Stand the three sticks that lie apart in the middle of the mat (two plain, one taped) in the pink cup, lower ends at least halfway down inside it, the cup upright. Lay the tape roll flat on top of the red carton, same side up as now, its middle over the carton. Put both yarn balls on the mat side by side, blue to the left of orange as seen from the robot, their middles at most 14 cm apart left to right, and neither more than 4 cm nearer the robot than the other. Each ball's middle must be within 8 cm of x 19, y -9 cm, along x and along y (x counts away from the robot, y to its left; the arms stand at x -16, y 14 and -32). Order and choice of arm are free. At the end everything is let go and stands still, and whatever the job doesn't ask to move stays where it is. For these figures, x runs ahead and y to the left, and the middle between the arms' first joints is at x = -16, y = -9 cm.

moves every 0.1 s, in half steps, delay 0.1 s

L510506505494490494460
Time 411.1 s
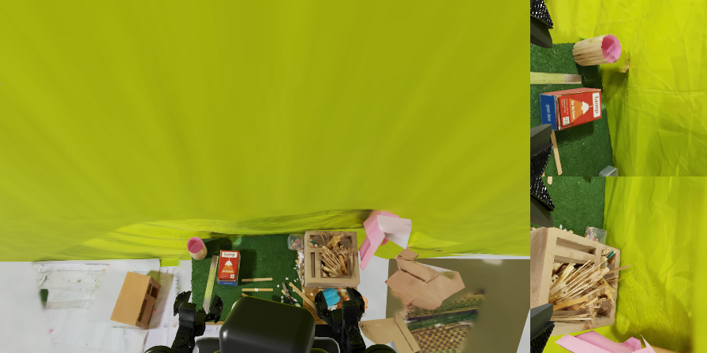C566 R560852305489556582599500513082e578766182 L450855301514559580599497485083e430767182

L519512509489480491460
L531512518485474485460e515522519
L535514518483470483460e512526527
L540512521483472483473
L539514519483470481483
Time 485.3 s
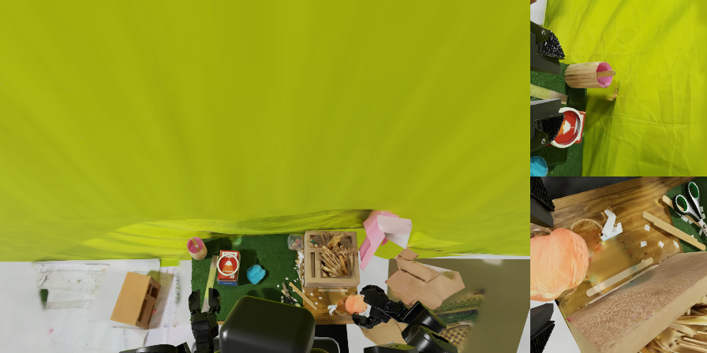C566 R588903296450583523541500591082e598778247 L450855301487547587599500515030e398771228

Re489504511
Re489504511
Re491504511
Re489504511
Re489504511
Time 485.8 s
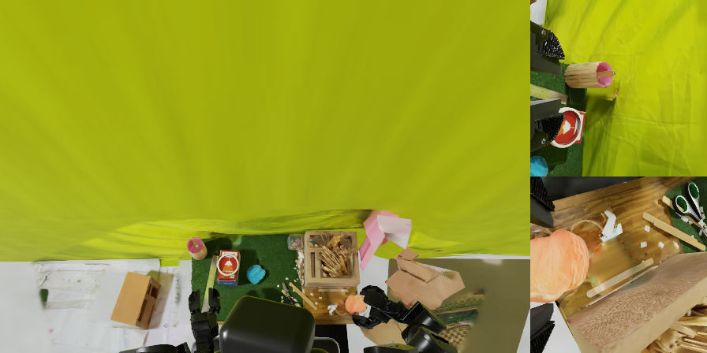C566 R588903295450583523541500591082e598778247 L450855301487547587599500515030e398771228

Re489504511
Re489504511
Re489504511
Re489504511
Re489504511
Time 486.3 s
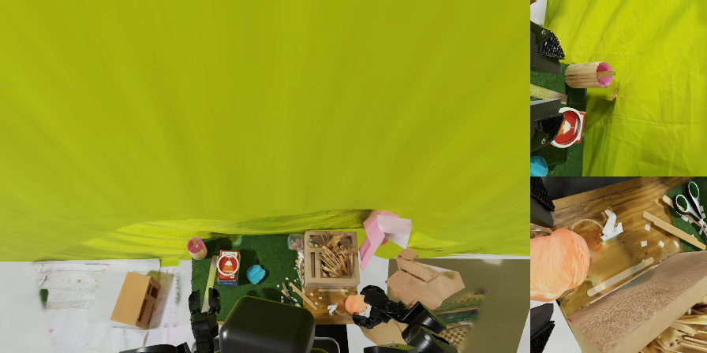C566 R588903295450583523541500591082e598778247 L450855301487547587599500515030e398771228

R500500500500502502460e487506513
R500500500500502502460e485506515
R502500504500500500460
R500498502500500500466
R500500500500500500471
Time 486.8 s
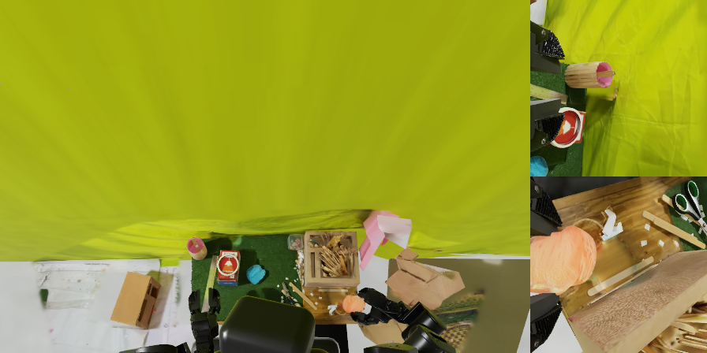C566 R588903295449583523542500591059e597778248 L450855301487547587599500515030e398771228

R502500498500500500471
R502500500500500500471
hold
hold
hold
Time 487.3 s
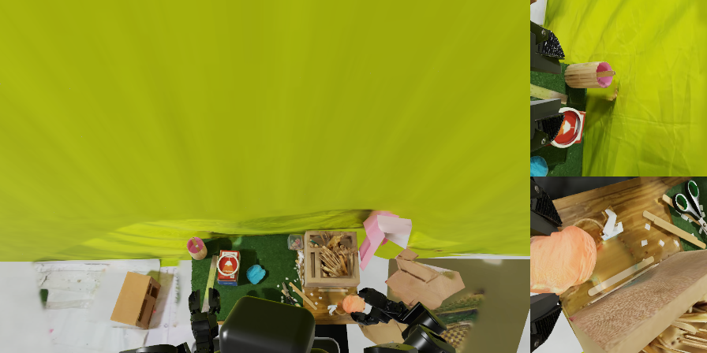C566 R588903295449583523542501591059e598778247 L450855301487547587599500515030e398771228

hold
R508488495502504500490
R509480491500506500490
R511466479500508502490
R508440475502518502490
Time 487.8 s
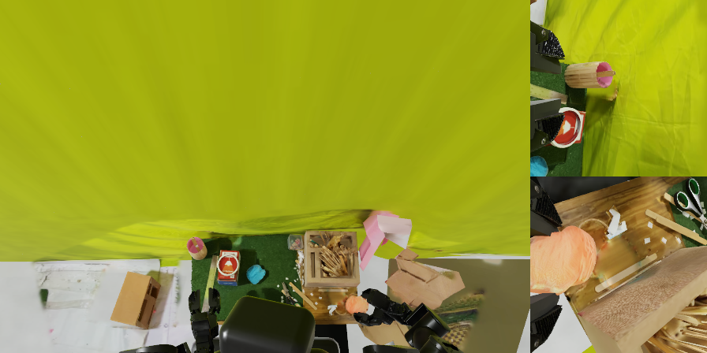C566 R590899294451583526546500589059e607772238 L450855301487547587599500515030e398771228

R521420462500528500490
R475426464498530502490
R430444471498530504490
R409466482500520506490
R415482488500510502490
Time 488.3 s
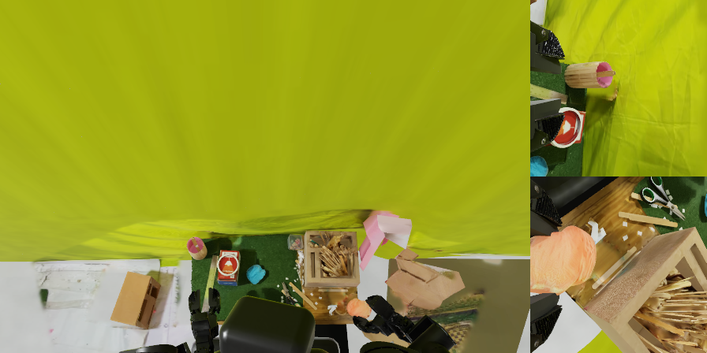C566 R585884288459583537567500574059e621757222 L450855301487547587599500515030e398771228

R424490497500508500490
R450492497e489510483
R452496497e487514485
R446500502
R424496503
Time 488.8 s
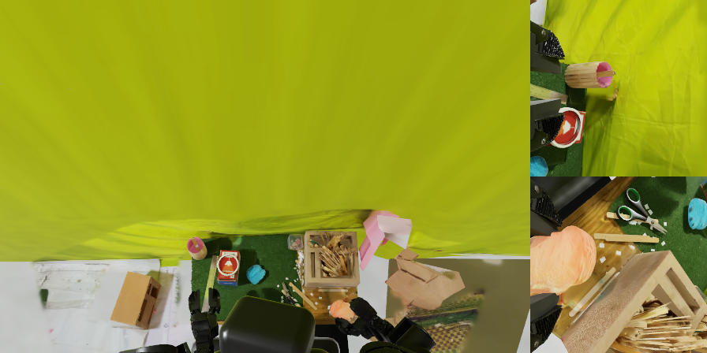C566 R570883287461584539570500571059e619759219 L450855301487547587599500515030e398771228

R452496501
R452498503
R444502504
R420498504
R454498503
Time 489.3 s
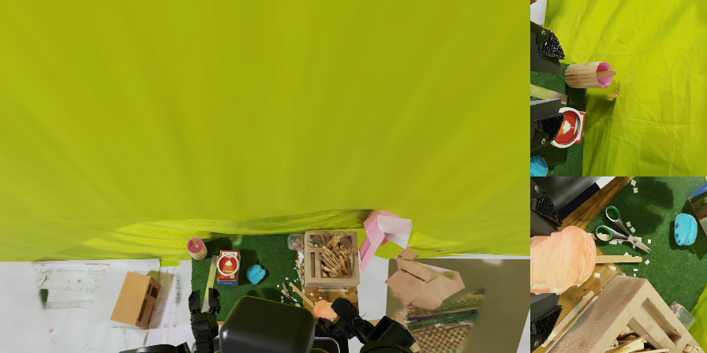C566 R555883288461583539570500571059e614764218 L450855301487547587599500515030e398771228

R454498503
R444500504
R420496502
R454498503
R454498505
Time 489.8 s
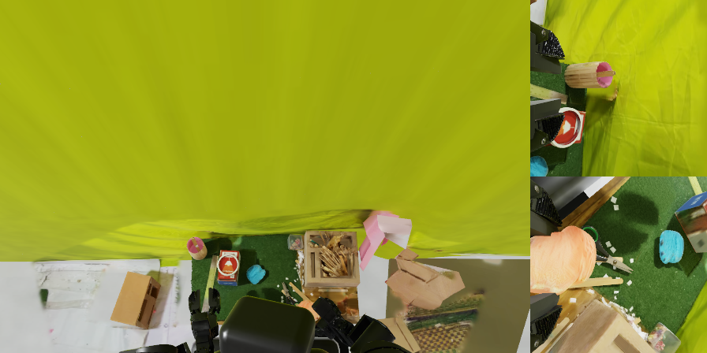C566 R541883288460583539570501572059e608770218 L450855301487547587599500515030e398771228

R444502508
R420498508
R456498505
R461500521500492502490
R456504537500484500490
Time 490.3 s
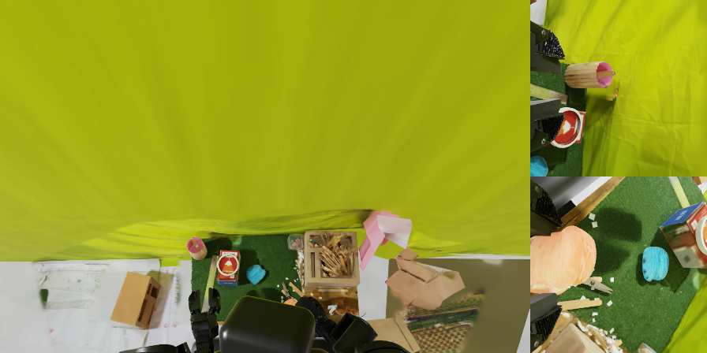C566 R528884289459583537568501573059e601776221 L450855301487547587599500515030e398771228

R441502550502482500490
R458504557502478500490e470524556
R473506566500474500490
R488506565502480498490
R489508567502478498490
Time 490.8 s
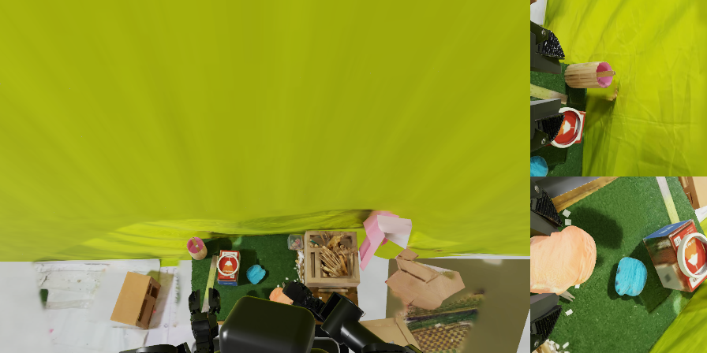C566 R518884303452583529552500585059e595780235 L450855301487547587599500515030e398771228

R487514565500472500490
R493512569502478500490
R498528560502482498490
R497540548500482498490
R503542542500486498490
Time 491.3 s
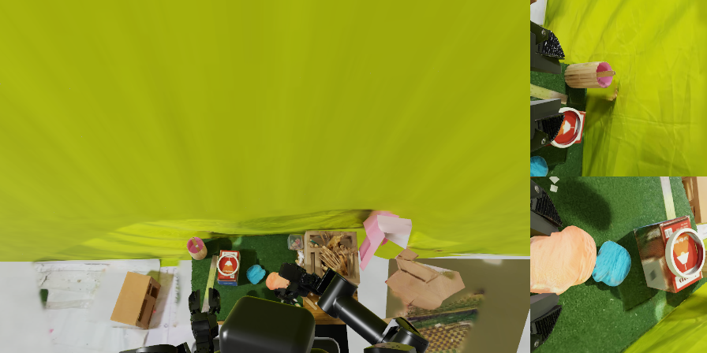C566 R514889317446582518533501594059e588781251 L450855301487547587599500515030e398771228

R506534536500490498490
R506530524500492498490
R505526518
R507524510
R505520508500498498490
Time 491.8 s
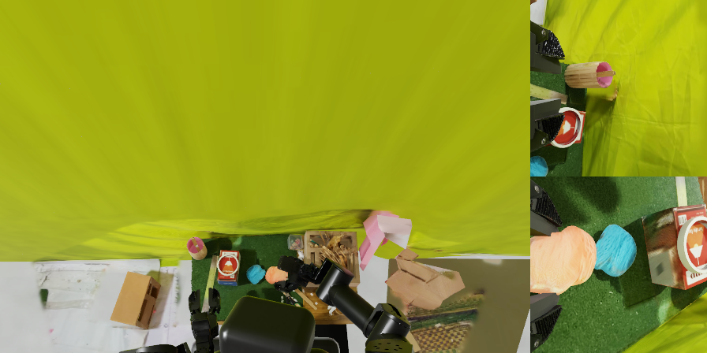C566 R514896322446583515528500596059e580782259 L450855301487547587599500515030e398771228

R505516508
R503514508500498500490
R504516506
R504516506500498500490
R504510506
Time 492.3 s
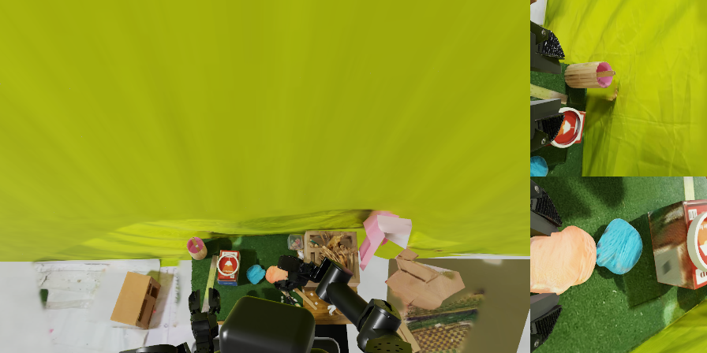C566 R514900324445583514526500597059e575782262 L450855301487547587599500515030e398771228

R504504504
hold
hold
hold
R500500500500500500524 L500500500500502500540
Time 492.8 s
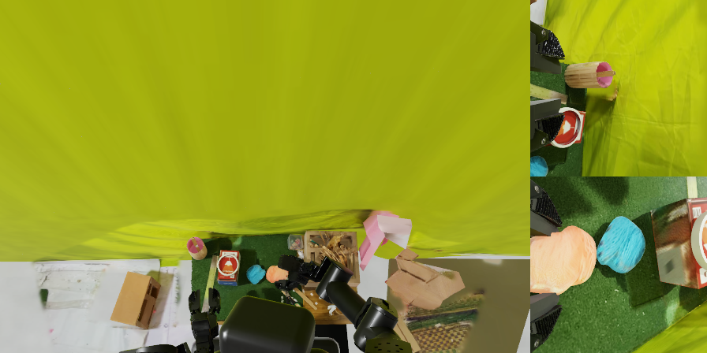C566 R515900324446583514526500597059e573782263 L450855301487547587599500515030e398771228

R500500500500500500524 L500500500500502500540
R500500500500500500521 L500500500500500500540
R500500500500500500510 L500500502500500500527
L500500502500500500516
L500500502500500500508
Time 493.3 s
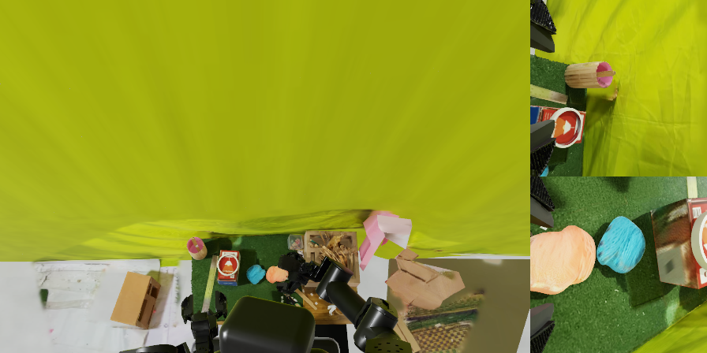C566 R515900324446583514526500597082e574782263 L450855301487547587599500515081e398771228

hold
hold
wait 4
R516478497
R530454494500504500500
R537442489502508502500
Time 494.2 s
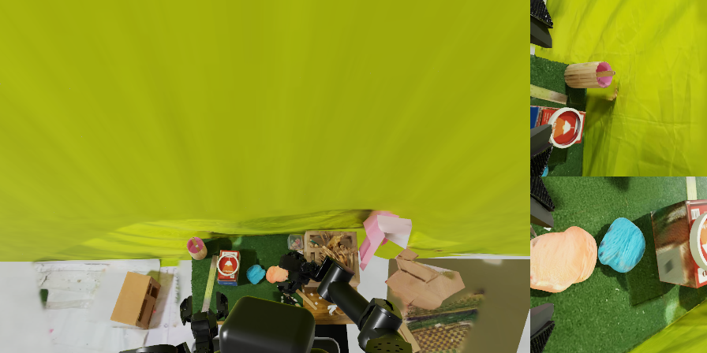C566 R519897324447583515527500596082e580781260 L450855301487547587599500515083e398771228

R529438484504510506500
R533438484504510506500
R523458488502508502500
R523458486502512504500
R531450480504520506500
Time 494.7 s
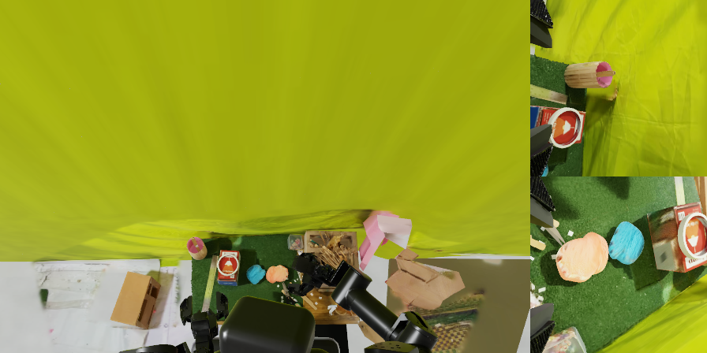C566 R526883321446581522535498594082e597777249 L450855301487547587599500515083e398771228

R546448477506524506500
R523464482504514506500
R527466482504516504500
R539454479506526506500
R540458475504524506500
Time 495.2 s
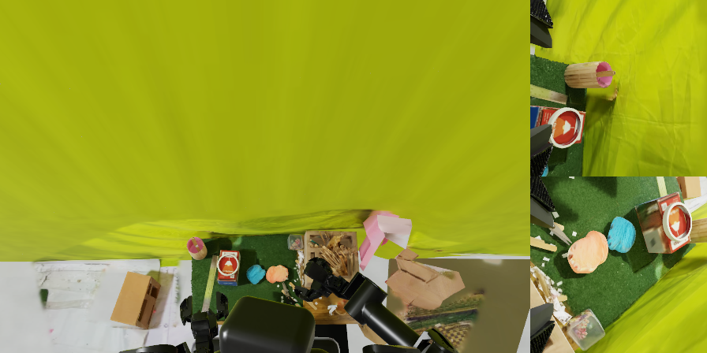C566 R536872317448577537553495585082e608772238 L450855301487547587599500515083e398771228

R534460476504522506500
R535458480504522506500
R531464480504518506500
R525470484504514504500
R521478486502512502500
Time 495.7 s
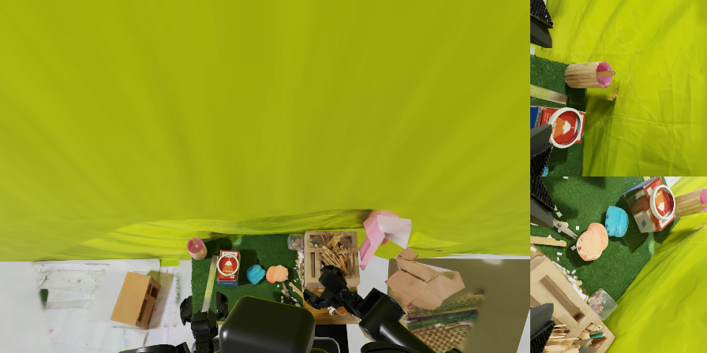C566 R544863312452573549567494574082e616765227 L450855301487547587599500515083e398771228

R517482491502510502500e506488472
R514484493502508504500e504490474
R512488493502508502500
R512490493502508500500
R510490493500506502500
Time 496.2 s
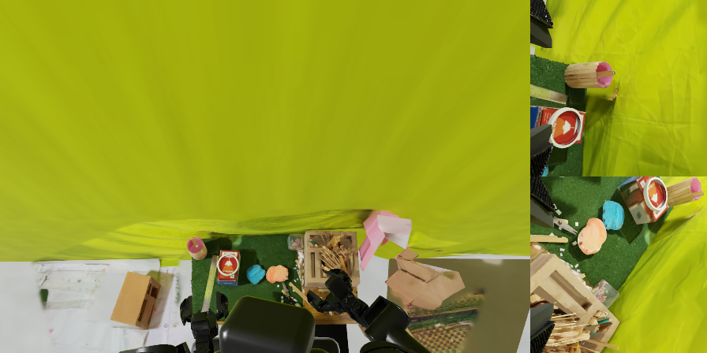C566 R547859310455572554572494569082e617761222 L450855301487547587599500515083e398771228

R510490493500506502500
R512488497502506502500
R506494496
R504498498
R502500500
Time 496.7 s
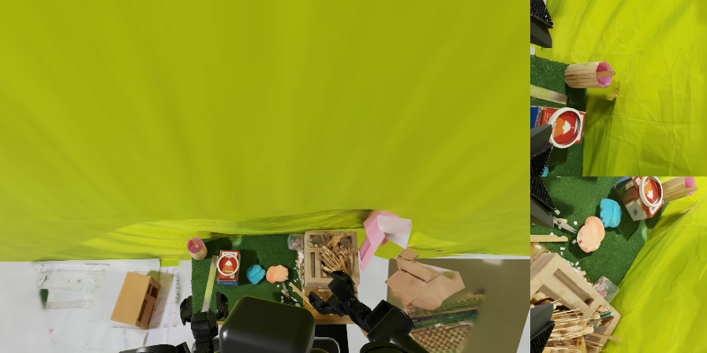C566 R548858309456571555575495566082e618760220 L450855301487547587599500515083e398771228

hold
hold
hold
hold
hold
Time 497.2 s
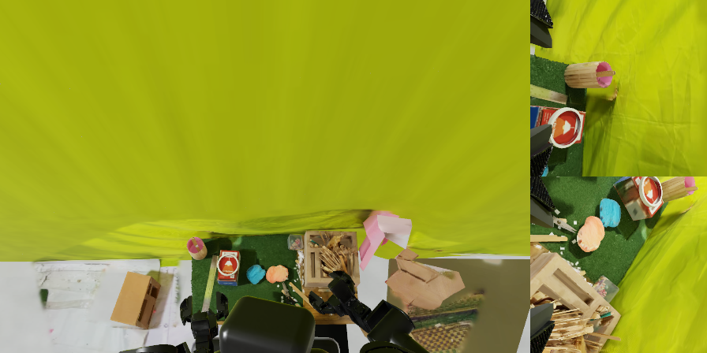C566 R548857310456570556575495566082e618760220 L450855301487547587599500515083e398771228

hold
hold
hold
hold
hold
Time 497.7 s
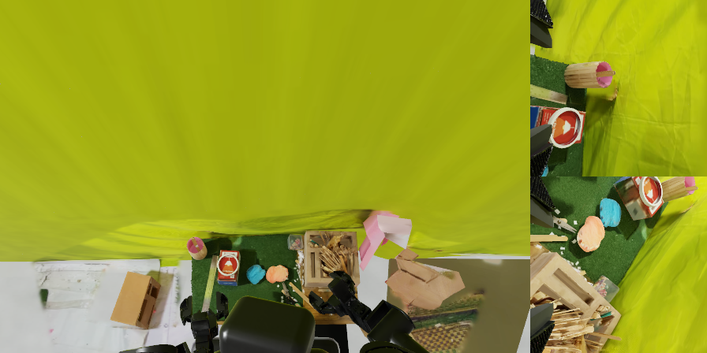C566 R548857309456571556575495566082e618760220 L450855301487547587599500515083e398771228

hold
hold
hold
hold
hold
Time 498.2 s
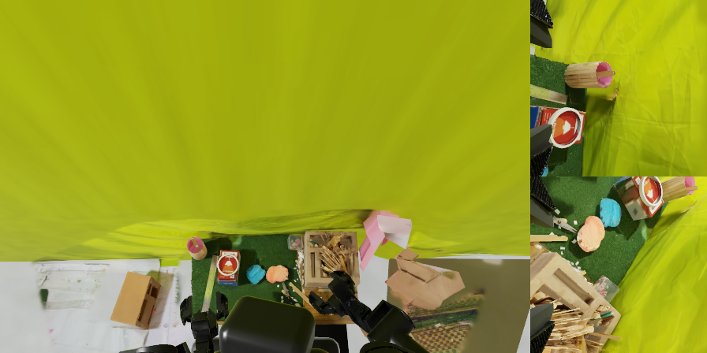C566 R548857309456571556575495566082e618760220 L450855301487547587599500515083e398771228

done
